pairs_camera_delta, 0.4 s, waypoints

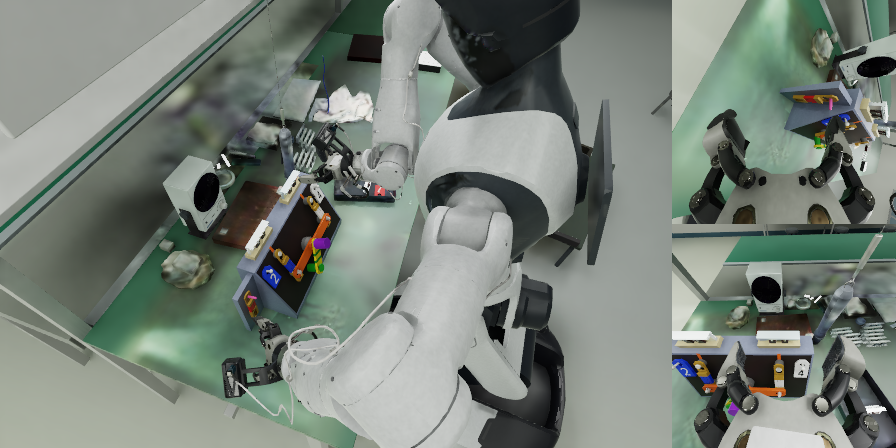R -77 -159 1010, -90 -8 44, 35 -74 58, 111. L -173 274 841, -61 7 79, -13 -99 -1, 111. Camera 995, 0 -62 -79

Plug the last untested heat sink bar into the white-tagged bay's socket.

done
